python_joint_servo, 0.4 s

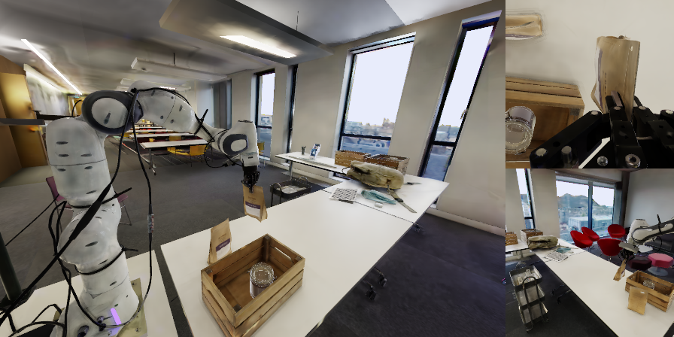R joints -8 -1 11 -118 5 128 72, 595 40 339, 18 7 -98, 93 31 19, 7. Camera 93 -650 684, 57 78 -26, 81 -58 3
arm.servo_j([-0.143, -0.011, 0.185, -2.054, 0.088, 2.236, 1.255])
arm.gripper.move(0.007)

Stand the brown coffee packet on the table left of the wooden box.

arm.servo_j([-0.108, 0.081, 0.211, -2.067, 0.047, 2.349, 1.350])
arm.gripper.move(0.000)
